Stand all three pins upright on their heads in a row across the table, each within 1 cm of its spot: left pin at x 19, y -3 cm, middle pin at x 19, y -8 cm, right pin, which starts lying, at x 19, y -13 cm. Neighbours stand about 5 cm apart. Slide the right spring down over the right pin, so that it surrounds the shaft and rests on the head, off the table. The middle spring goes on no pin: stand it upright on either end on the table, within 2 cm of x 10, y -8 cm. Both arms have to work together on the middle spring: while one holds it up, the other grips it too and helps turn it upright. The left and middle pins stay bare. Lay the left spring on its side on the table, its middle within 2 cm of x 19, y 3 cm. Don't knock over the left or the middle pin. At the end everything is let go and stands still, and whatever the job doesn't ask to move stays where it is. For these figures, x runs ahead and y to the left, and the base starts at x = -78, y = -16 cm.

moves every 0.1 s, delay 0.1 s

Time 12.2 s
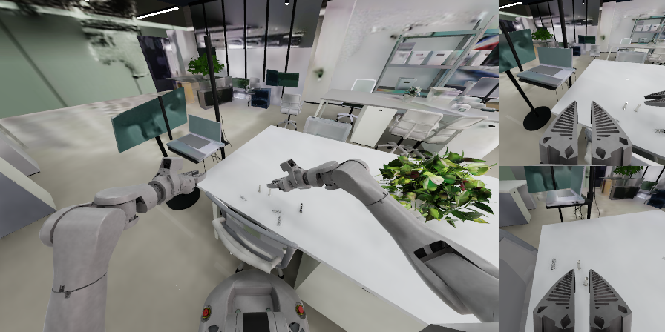C538 R533644387454570554576501565034e601596269 L451609371521548585597500476034e421603230 E500539

R483509512500498500500e495496515
R490507507e500495510
R495504505500499499500
R497503503
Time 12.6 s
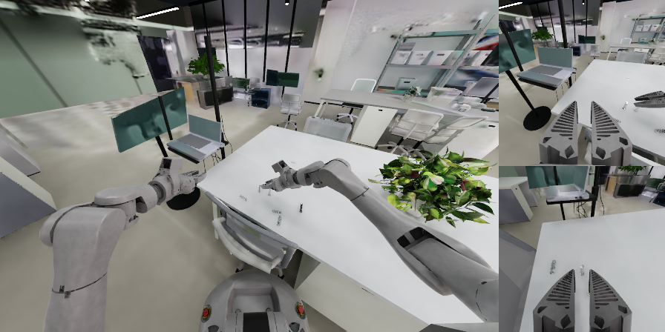C538 R526649391453571552575501566034e598596274 L451609371521548585597500476034e421603230 E500539

R497502501
R497501500
R498501499
R498501499
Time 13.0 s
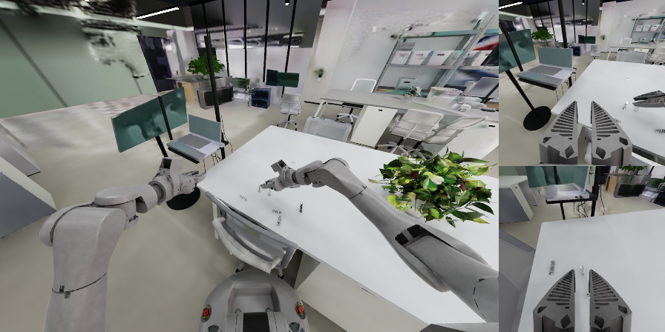C538 R526649392453571552575501567034e598595275 L451609371521548585597500476034e421603230 E500539

R498502499
R498502499
R499502499
hold
R499501499
R499501499
R499502499
R499502499
R499501499
R499501499
R497507501
R494512504
R490519508
R487523512
R488519511
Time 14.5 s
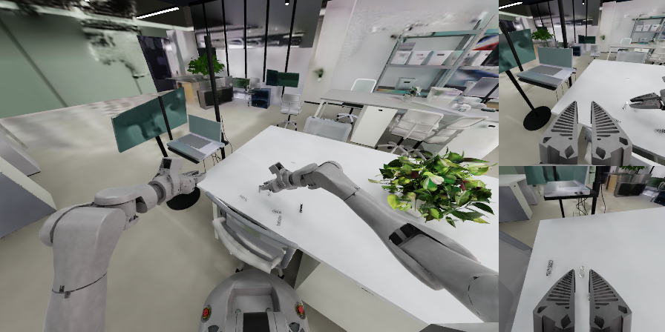C538 R524656394453572552575501567034e595596276 L451609371521548585597500476034e421603230 E500539

R491512509
R493507506
R494505504
R496503502
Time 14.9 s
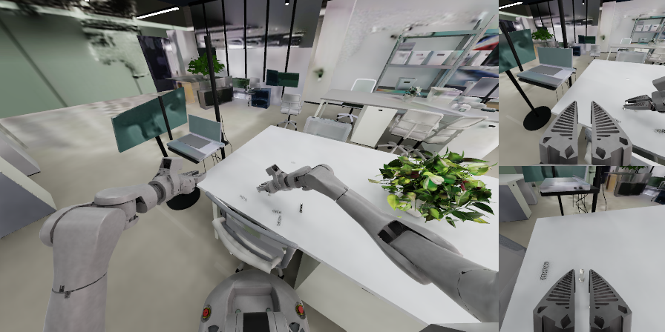C538 R521660397453572552575501567034e592596278 L451609371521548585597500476034e421603230 E500539

R497502500
R498501499499499500494
R498502499499499500494
R498502499500500500488
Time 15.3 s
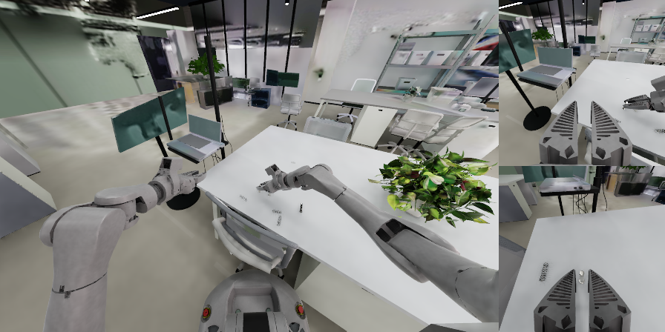C538 R520661398453572551574501567029e591596279 L451609371521548585597500476034e421603230 E500539

R498502498500500500488
R498502498500500499488
R499501499500500499491
R499501498500499500494
